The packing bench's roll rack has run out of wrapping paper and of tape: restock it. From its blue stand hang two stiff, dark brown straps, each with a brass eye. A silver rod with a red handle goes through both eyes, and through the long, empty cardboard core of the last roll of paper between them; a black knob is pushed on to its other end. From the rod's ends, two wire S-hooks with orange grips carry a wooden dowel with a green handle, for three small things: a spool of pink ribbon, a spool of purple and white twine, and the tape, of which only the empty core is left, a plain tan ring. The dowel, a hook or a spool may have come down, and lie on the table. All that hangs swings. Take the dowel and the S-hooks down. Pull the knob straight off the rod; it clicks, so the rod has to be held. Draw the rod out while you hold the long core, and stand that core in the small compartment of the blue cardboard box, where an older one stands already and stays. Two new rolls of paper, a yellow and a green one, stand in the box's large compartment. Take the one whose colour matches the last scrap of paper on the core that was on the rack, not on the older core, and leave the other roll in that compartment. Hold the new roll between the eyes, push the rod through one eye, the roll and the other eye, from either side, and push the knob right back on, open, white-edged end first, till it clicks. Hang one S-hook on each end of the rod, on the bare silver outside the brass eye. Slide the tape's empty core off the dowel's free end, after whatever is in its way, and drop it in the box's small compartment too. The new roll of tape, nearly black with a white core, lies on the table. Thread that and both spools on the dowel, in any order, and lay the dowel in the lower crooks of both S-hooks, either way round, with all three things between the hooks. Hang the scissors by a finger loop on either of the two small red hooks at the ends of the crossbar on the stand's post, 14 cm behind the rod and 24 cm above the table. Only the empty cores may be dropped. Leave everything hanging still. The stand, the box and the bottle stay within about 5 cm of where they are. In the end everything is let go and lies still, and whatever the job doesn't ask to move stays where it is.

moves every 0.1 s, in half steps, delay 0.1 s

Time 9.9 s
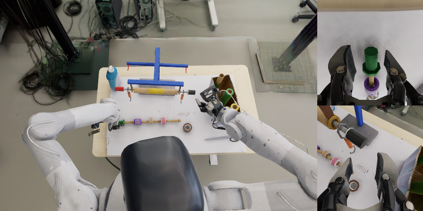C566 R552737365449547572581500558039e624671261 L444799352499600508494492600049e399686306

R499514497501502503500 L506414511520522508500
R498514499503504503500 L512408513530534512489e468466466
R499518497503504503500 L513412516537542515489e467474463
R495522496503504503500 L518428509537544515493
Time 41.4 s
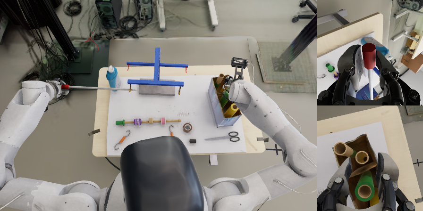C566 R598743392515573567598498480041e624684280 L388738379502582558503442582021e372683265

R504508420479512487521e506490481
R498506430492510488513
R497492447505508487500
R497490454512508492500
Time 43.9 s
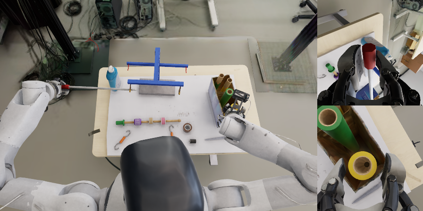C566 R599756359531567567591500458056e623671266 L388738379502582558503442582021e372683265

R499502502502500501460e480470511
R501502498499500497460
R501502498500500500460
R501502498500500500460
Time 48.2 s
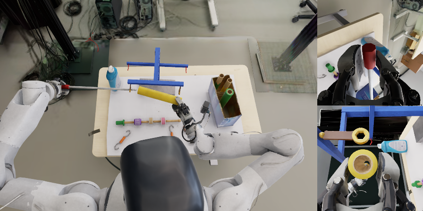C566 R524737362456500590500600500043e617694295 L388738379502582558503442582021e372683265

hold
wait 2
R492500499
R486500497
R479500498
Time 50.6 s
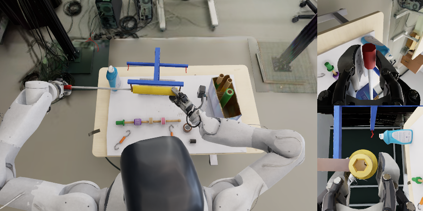C566 R518736374436500577500600501043e618693294 L392738379502582557502443582021e372683266

L574496504
L575498500
L584498499
L592498496
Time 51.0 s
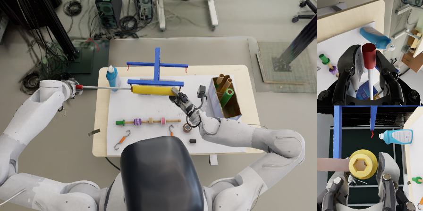C566 R518736374436500577500600500043e618693294 L406738379502582557502443582021e374680270

L597496496
L596496497
L591496498
L588498496
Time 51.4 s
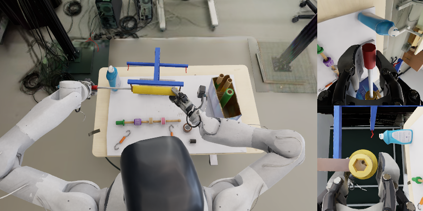C566 R518736374436500577500600500043e618693294 L425738378502582557503443582021e378677277

L566500496
L544500498e511502522
L520500499e503508510
L511500500
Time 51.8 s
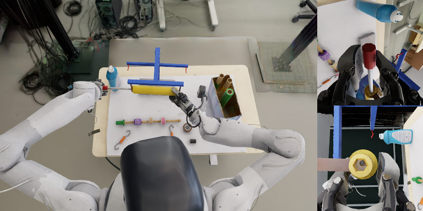C566 R518736374436500577500600500043e618693294 L436738378502582557504443582021e381675283

L504498500
L504498500
hold
hold
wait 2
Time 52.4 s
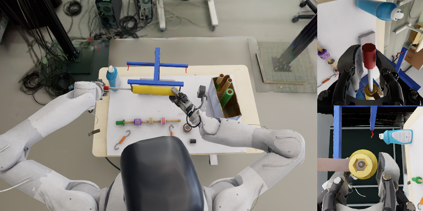C566 R518736374436500577500600500043e618693294 L437738377502582557504443582021e382675283

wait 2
R500502500 L502500501
L504500501502502501500
L510498502
L515500500
L518500499
L520502497
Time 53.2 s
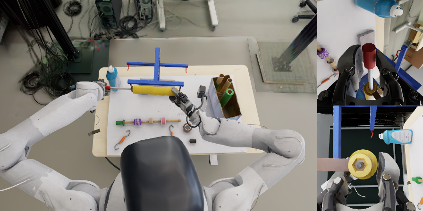C566 R518737374436500577500600500043e618693294 L439737378503582557504443582021e383674285

L522500498
L522500498
L524500499
L527502498
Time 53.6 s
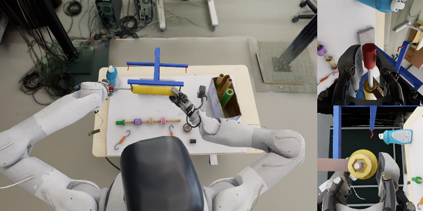C566 R518737374436500577500600500043e618693294 L443737377503582557504443582021e384674287

R499500502 L531502497
L536502497
R499502502 L538500498498498499500
R499504502 L538500498
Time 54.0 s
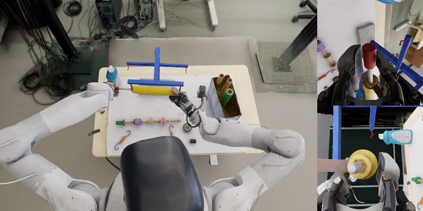C566 R519737374436500577501600500043e618693294 L450737377503582557504443582021e387673290

R499504502 L530500501e513506520
R499504502 L526500500e510508517
L515500500
L504500501
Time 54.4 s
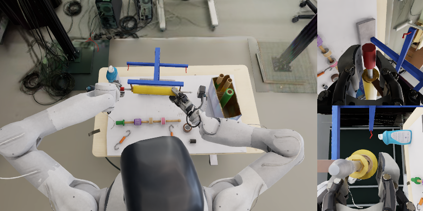C566 R519738374436500577500600500043e618693294 L456738376502582557504443582021e390673294

R499500502500498500518 L499500502
R499500502500498500518
R499500502500500500515
hold
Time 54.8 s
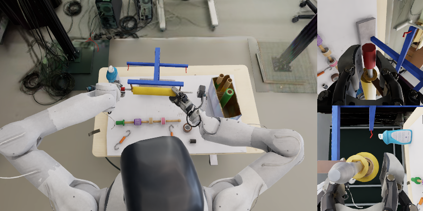C566 R519737375435500576500600501059e618693295 L456738376502582557503443582021e391673294

hold
hold
hold
hold
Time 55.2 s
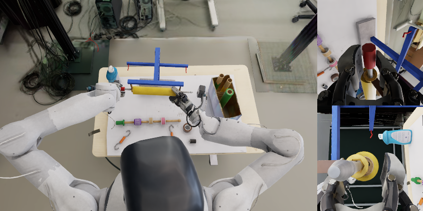C566 R518738375435500576500600500060e617693295 L456738376502582557503443582021e391673294

hold
hold
hold
hold
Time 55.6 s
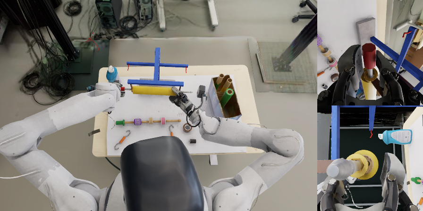C566 R518738374435500576500600500060e617693295 L456738376502582557503443582021e391673294

hold
hold
hold
hold
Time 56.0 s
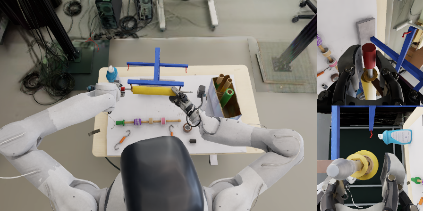C566 R518738375435500576500600500060e617693295 L456738376502582557503443582021e391673294

hold
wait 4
R502500479
R504500458
R506512436494502498500
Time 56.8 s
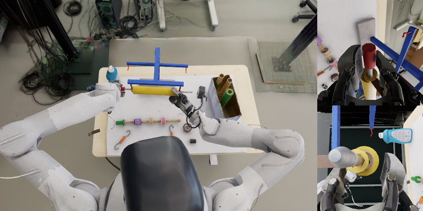C566 R518737372435500576500600501060e619694293 L456738376502582557503443582021e391673294

R507520423487502495500
R510554437466504488486e533516451
R515582458447506483486e524510462
R515586469441506481492
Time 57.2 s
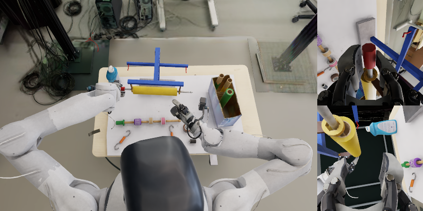C566 R520747359438519576508598481051e623695286 L456738376502582557503443582021e391673294

R513582473444506480500
R521576470446508478500
R528574468447512477500e490492513
R536564465447518477500e490496515
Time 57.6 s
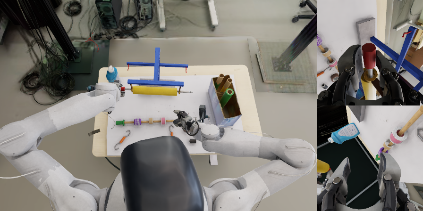C566 R525766352449560562519578440047e623692286 L456738376502582557503443582021e391673294

R541560458449520477500
R548552455451522476500
R556548451452526474500
R561542449455528473500
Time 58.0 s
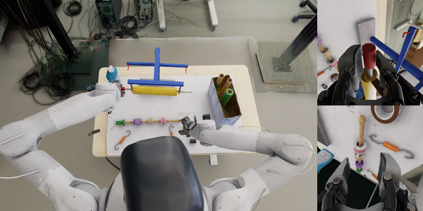C566 R535780342470587538517544412047e620690290 L456738376502582557503443582021e391673294

R565542446453528472500
R559536450458526477500e486506520
R554534457463524479500e491516518
R536524469474516485500
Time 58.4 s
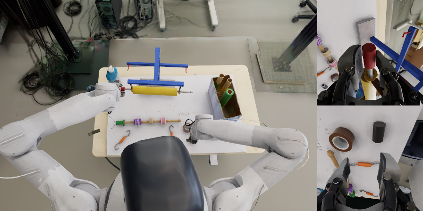C566 R547788330493599510502511401047e616689294 L456738376502582557503443582021e391673294

R522516483485510490500
R509508493493504495500
R505502498e505512498
Re506512496
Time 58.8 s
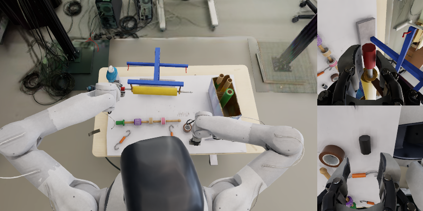C566 R551790327499600501496501400047e615690297 L456738376502582557503443582021e391673294

hold
hold
hold
R501520498500496500500
R502540501500492500500
